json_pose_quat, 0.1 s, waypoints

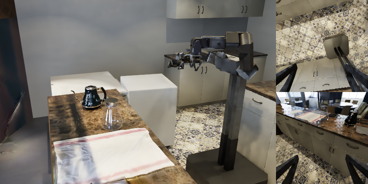R 494 -274 254, 79 56 -26, 58 -82 0, 99. L 611 228 385, 1 1 -100, -25 -97 -1, 99. Base. Camera 1546 1645 811, -33 -88 -34, -94 35 0
{"right": {"position": [0.494, -0.274, 0.254], "rotation": [0.184, -0.758, -0.239, -0.578], "gripper": 0.099}, "left": {"position": [0.611, 0.228, 0.385], "rotation": [0.004, -0.992, 0.128, -0.007], "gripper": 0.099}, "base": [0.000, 0.000, 0.000]}

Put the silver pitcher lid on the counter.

{"right": {"position": [0.494, -0.273, 0.254], "rotation": [0.186, -0.754, -0.243, -0.582]}, "left": {"rotation": [0.005, -0.991, 0.130, -0.010]}, "base": [0.015, -0.004, 0.000]}
